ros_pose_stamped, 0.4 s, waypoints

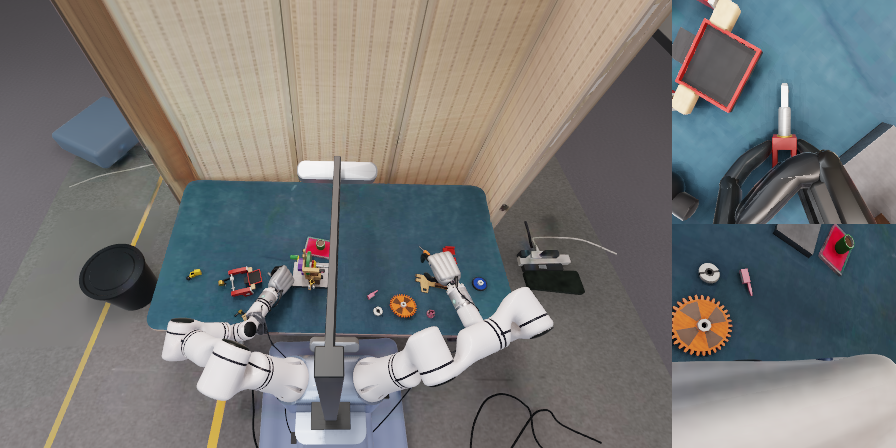R 364 -328 212, 28 57 -77, 86 22 47, 34, tips -26 94 124, -43 121 147, -35 73 84, -48 74 69, -61 80 56. L 399 213 22, 13 14 -98, 71 -70 -1, 22, tips 26 92 113, 52 116 136, 44 73 82, 57 75 69, 70 80 55. Camera -156 -2 1303, 54 -1 -84, -1 -100 1
right_pose: {position: {x: 0.3643, y: -0.3276, z: 0.2121}, orientation: {x: -0.530, y: -0.778, z: -0.334, w: 0.045}}
right_gripper: {position: 0.0344}
right_thumb: {thumb_x: -0.0255, thumb_y: 0.0935, thumb_z: 0.1240}
right_index: {index_x: -0.0428, index_y: 0.1208, index_z: 0.1468}
right_middle: {middle_x: -0.0349, middle_y: 0.0735, middle_z: 0.0839}
right_ring: {ring_x: -0.0476, ring_y: 0.0744, ring_z: 0.0691}
right_little: {little_x: -0.0615, little_y: 0.0805, little_z: 0.0558}
left_pose: {position: {x: 0.3988, y: 0.2133, z: 0.0219}, orientation: {x: -0.919, y: -0.382, z: -0.085, w: 0.039}}
left_gripper: {position: 0.0221}
left_thumb: {thumb_x: 0.0260, thumb_y: 0.0925, thumb_z: 0.1130}
left_index: {index_x: 0.0523, index_y: 0.1157, index_z: 0.1362}
left_middle: {middle_x: 0.0445, middle_y: 0.0732, middle_z: 0.0823}
left_ring: {ring_x: 0.0573, ring_y: 0.0751, ring_z: 0.0686}
left_little: {little_x: 0.0699, little_y: 0.0804, little_z: 0.0545}

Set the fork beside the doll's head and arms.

right_pose: {position: {x: 0.3642, y: -0.3276, z: 0.2121}, orientation: {x: -0.530, y: -0.778, z: -0.333, w: 0.046}}
right_gripper: {position: 0.0399}
right_thumb: {thumb_x: -0.0253, thumb_y: 0.0939, thumb_z: 0.1236}
right_index: {index_x: -0.0428, index_y: 0.1202, index_z: 0.1467}
left_pose: {position: {x: 0.4005, y: 0.2141, z: 0.0200}, orientation: {x: -0.918, y: -0.384, z: -0.086, w: 0.039}}
left_gripper: {position: 0.0000}
left_thumb: {thumb_x: 0.0261, thumb_y: 0.0924, thumb_z: 0.1131}
left_index: {index_x: 0.0523, index_y: 0.1156, index_z: 0.1361}
